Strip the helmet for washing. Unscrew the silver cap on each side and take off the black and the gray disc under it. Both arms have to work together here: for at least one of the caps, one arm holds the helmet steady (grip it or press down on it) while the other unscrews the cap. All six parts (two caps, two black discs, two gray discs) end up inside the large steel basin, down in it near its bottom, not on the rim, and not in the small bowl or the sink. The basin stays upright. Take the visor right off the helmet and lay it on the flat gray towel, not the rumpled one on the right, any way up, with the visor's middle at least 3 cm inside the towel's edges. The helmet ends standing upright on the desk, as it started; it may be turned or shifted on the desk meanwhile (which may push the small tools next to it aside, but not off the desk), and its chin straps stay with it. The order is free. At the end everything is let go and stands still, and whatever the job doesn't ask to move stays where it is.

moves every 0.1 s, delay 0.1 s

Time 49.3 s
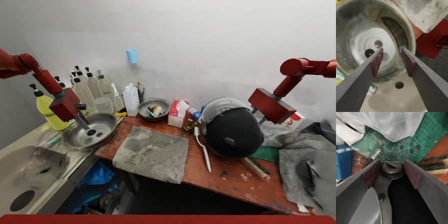C537 R610606359486599508520511403047e634510289 L401602353517599503545495411035e407497293 E500538

R506497482500517500490
R507497476500522500490
R505497471500526500490
R503497468500528500490
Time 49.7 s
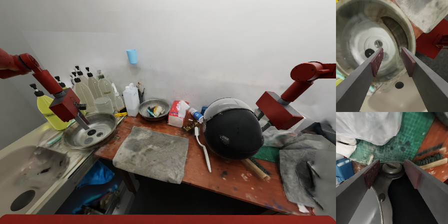C537 R612606350489599511493510401047e635504281 L401602353517599503545495411035e407497293 E500538

R498497468501529500490
R495498469501529499490e474469475
R491498469500529500490e465469479
R488497471501530500490
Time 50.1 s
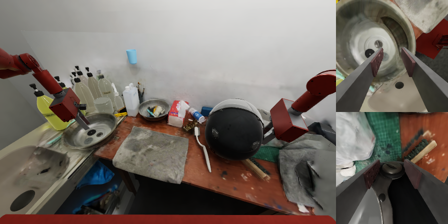C537 R611606337495599514456510411047e631493271 L401602353517599503545495411035e407497293 E500538

R484497473501530499490
R481498474500529500490
R478498478501529500490
R475499480501529499490
